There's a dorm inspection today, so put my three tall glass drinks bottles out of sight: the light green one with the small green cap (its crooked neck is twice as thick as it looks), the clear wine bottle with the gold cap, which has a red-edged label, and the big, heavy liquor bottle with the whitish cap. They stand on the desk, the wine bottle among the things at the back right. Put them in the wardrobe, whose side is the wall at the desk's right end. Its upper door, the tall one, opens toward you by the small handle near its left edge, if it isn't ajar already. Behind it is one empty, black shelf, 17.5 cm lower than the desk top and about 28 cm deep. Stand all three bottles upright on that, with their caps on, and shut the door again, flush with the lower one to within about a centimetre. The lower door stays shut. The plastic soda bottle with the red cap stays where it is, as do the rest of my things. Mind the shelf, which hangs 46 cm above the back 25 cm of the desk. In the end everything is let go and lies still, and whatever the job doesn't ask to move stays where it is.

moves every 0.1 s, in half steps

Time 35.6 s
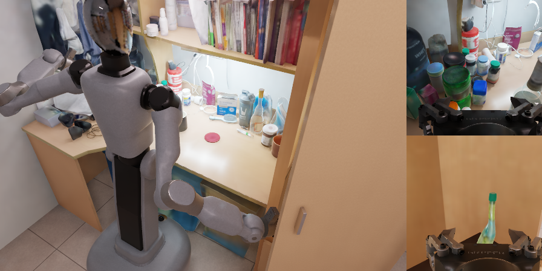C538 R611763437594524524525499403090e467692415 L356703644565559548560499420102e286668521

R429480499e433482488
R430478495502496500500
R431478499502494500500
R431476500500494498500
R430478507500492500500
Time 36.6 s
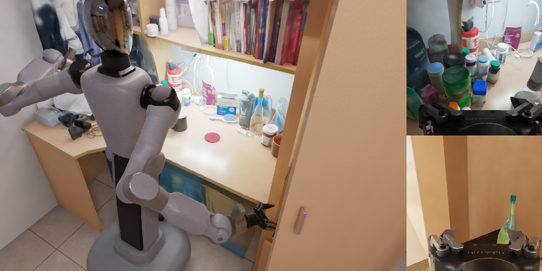C538 R576753442590523538540500408085e440679411 L356703644565559548560499420102e286668521

R441480535500486500494
R440480542500484500500
R444484543500484500491
R447484549500482500492
R449484552500482500495
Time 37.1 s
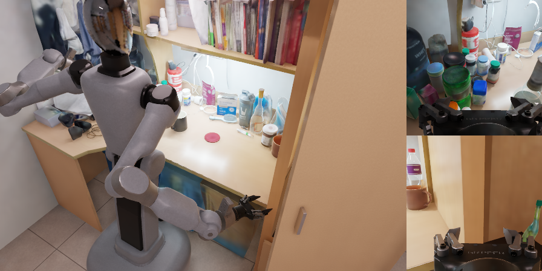C538 R562748453583522551553499415073e433671410 L356703644565559548560499420102e286668521

R452484554500484500492
R454484558500484500492
R457482559500482500494e499472494
R463482562500482500493e505474493
R468484568500484500494
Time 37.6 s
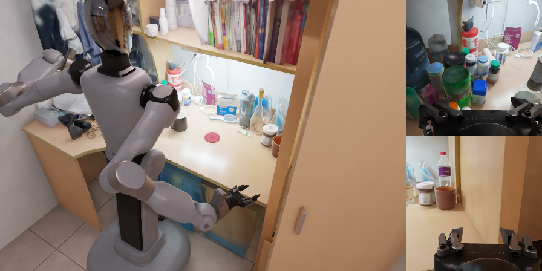C538 R551744468574523563565499424063e431665409 L356703644565559548560499420102e286668521

R472482569502484500500
R478482570502486500495
R483482571500486500500
R485480575500486500500
R493480574500488500500
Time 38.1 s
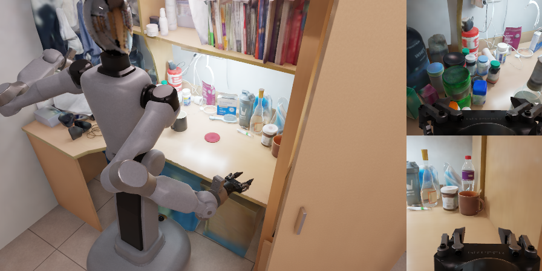C538 R547740485566523571573499432057e433664409 L356703644565559548560499420102e286668521

R499482575502490500500e533498489
R504480576502492500500e539500488
R506482576500492500500
R510480577502492500500
R512480577502492500500
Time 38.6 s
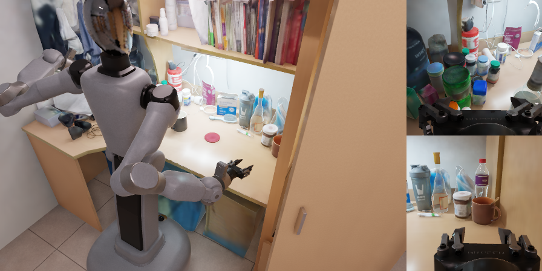C538 R549737503562523575577499437057e441666407 L356703644565559548560499420102e286668521

R512480577502492500500
R514480577502494500500
R514480575502494498500
R514480575502492498500
R514480575502492500500
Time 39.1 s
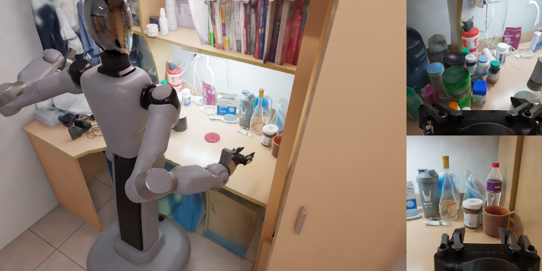C538 R552733521558523578580499441057e452674407 L356703644565559548560499420102e286668521

R514480577502494500500
R514480575502494500500
R514478577502494500500
R514478575502494500500
R512478575502492498500
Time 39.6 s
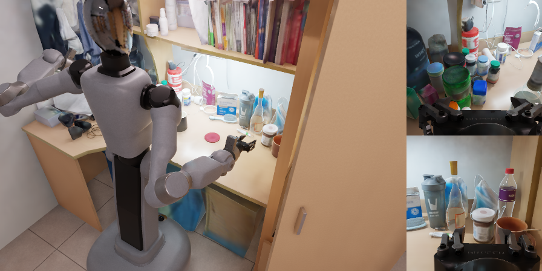C538 R556729539554523581583499444057e465682410 L356703644565559548560499420102e286668521

R514480575502494498500e552546524
R516482575502494500500e551548529
R516480575502494500500
R517480572502494500500
R515480573502494500500
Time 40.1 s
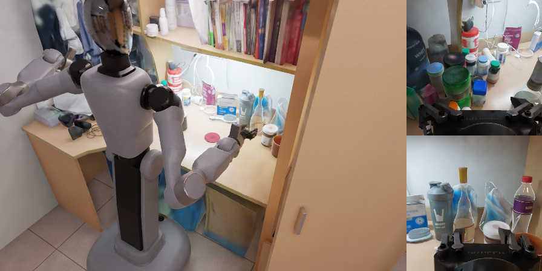C538 R560725557550523583586500449057e480692417 L356703644565559548560499420102e286668521

R517482570500494498500
R515482573500494498500
R515482573502494500500
R515482573502494500500
R517484570500494500500
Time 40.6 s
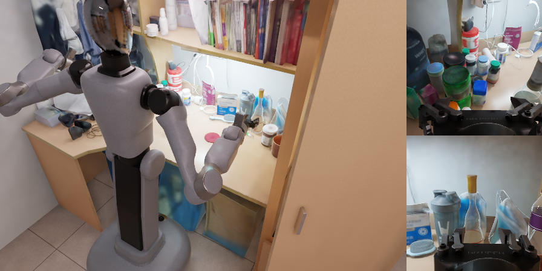C538 R564721575546523586588500453057e495699427 L356703644565559548560499420102e286668521

R516484564
R512488541e526522535
R509490535500496500500e519520529
R507492535
R509490533
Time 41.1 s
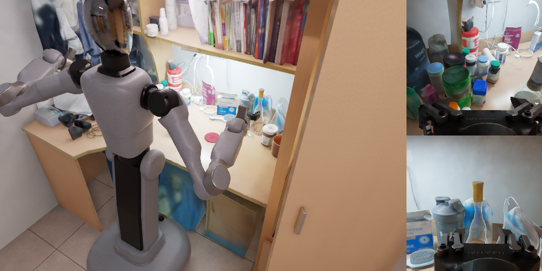C538 R566719585544523587589500455057e502703435 L356703644565559548560499420102e286668521

R506494527502498498500
R507494521
R507496517
R504496516
R504498512500498500500
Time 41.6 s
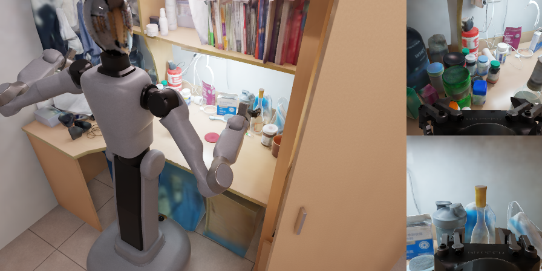C538 R567718590543522588590499456057e505705439 L356703644565559548560499420102e286668521

R504498512
R506498511
R504496512
R503498506
hold
